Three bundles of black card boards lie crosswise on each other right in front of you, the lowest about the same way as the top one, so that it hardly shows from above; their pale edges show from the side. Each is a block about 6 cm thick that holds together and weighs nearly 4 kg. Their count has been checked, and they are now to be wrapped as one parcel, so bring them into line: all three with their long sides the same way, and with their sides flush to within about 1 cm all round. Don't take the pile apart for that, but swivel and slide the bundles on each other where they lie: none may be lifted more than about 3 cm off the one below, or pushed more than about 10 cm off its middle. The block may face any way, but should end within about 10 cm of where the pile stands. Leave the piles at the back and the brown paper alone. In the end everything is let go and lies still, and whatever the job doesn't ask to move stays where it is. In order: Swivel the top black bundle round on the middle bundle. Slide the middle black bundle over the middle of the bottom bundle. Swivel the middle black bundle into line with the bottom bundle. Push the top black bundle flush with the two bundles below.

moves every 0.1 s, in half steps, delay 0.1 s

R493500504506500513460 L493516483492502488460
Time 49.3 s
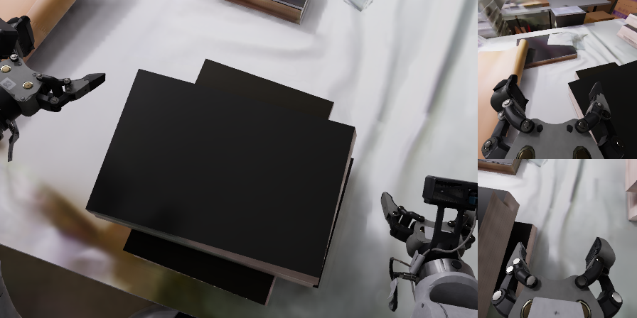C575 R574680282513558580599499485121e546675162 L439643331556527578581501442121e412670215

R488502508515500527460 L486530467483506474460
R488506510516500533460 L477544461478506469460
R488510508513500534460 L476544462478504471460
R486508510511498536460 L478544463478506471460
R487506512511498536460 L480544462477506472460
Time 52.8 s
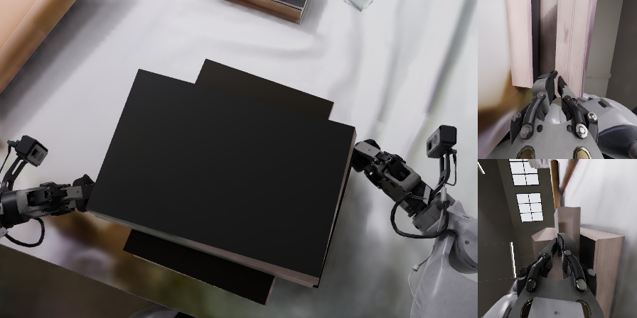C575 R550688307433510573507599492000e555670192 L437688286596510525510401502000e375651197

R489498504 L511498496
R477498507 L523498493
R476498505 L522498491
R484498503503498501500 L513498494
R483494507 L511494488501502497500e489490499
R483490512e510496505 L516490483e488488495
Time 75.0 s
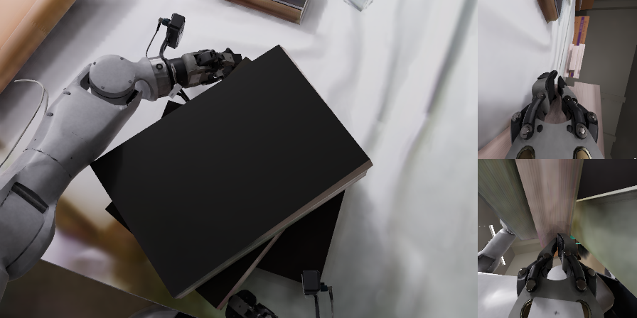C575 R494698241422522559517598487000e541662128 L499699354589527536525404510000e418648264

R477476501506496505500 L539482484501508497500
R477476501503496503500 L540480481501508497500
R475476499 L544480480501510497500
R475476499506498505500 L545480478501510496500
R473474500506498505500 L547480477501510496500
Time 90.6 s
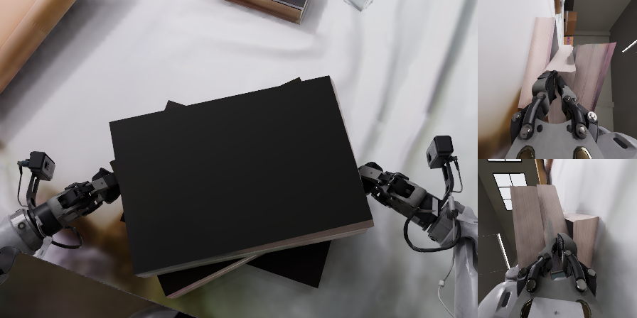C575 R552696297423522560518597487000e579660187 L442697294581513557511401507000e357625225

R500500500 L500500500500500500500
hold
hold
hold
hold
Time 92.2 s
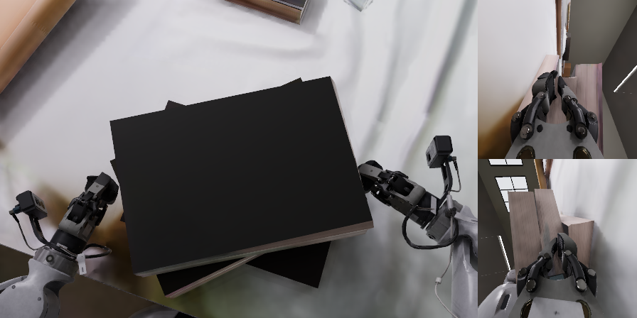C575 R553699299424522561517598487000e578660189 L436700295532513594505401512000e363639207

R499504503 L506500498
hold
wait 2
R499500503 L504502499
R494500502500502500500 L506502500
R489500499 L506502500
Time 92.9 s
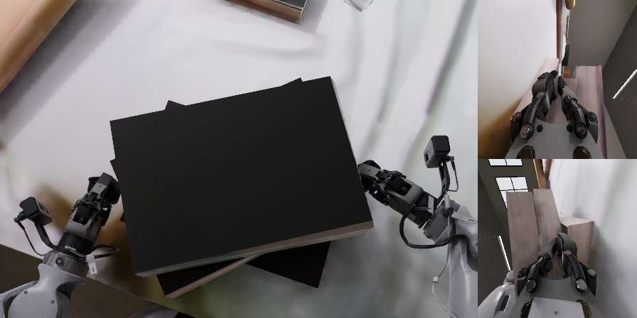C575 R552699300424522562517598487000e578661189 L438700295530513595504401513000e365642204

R487502493 L507502502
R489502493 L507500502
R489502491500496500500 L509498503
R487500491499494503500 L509496503
R484500490499494503500 L508494504
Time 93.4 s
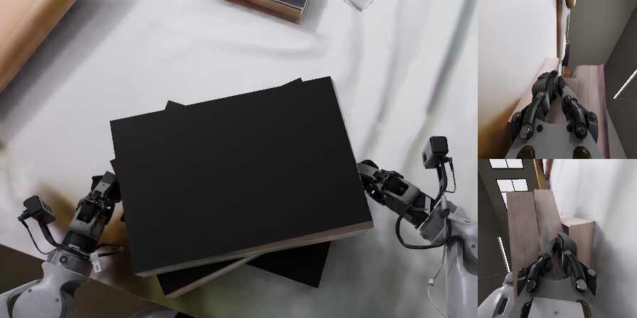C575 R551699299425522562517598487000e578661187 L439700296529514595504401513000e366643204

R483500486 L509488510504502499500
R484498482 L510484514503504497500
R483496480 L512480519503506497500
R483496480501496504500 L513476521506508498500
R483496480 L513474521506508498500
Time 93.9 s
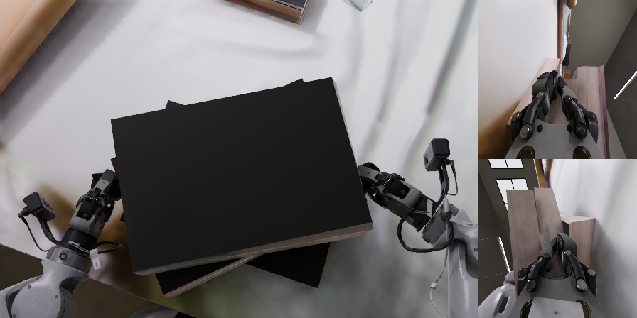C575 R552698297425522563517598486000e578661185 L439700298531515594505401514000e366642206

R483496478 L513474521505508496500
R483494478501498502500 L513474521505506496500
R483494478 L512474519507506496500
R481494479 L512474519507506496500
R481496479499496504500 L512474519506506498500
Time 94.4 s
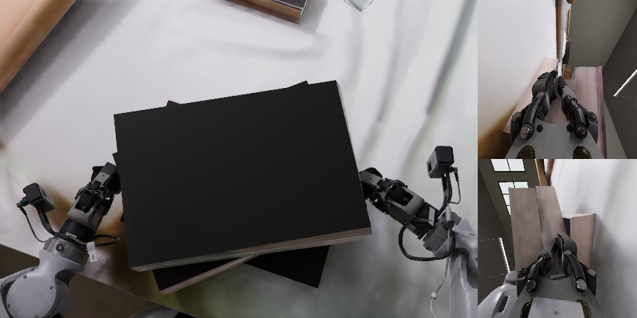C575 R552697295427521565517598487000e579662181 L439699300534514593505401513000e364641208

R481496479 L512474519506506498500
R481494479 L512474519505508496500
R481494479501496504500 L512474519505508496500
R481494481 L512474519505506496500
R481494479 L512474519505506496500
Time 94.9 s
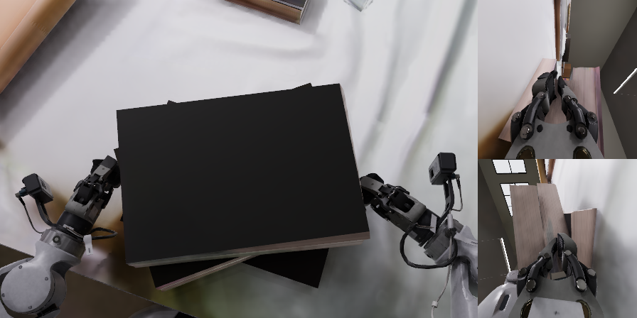C575 R553696292428520566515598487000e579662177 L439698303538514592505401513000e363640211

R481494479501496502500 L514476519505506496500
R481494479 L514476519506506498500
R479494479501498504500 L514476519506508498500
R479494479 L514476519505508496500
R479492479 L514476519505506496500
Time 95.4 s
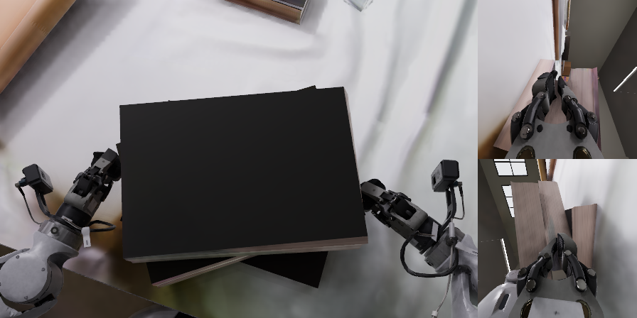C575 R553695289429520568515598487000e580662173 L440696306541514590506401513000e363639213

R479492479 L512476517505506496500
R479492479501496504500 L514476517503508497500
R479492479 L514476517504508499500
R479492479501496504500 L514474517506506498500
R479492479 L514476517505506496500
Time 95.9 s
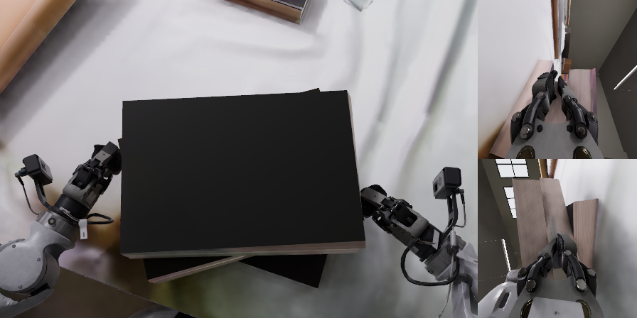C575 R553694287430519569514598487000e580662169 L440695309544514589507401513000e362638215

R479492479501498504500 L514476519505506496500
R479492479 L514476517505506496500
R479492479 L514476517505508496500
R479492479 L514476517505508496500
R479492479501496504500 L514476517506506498500
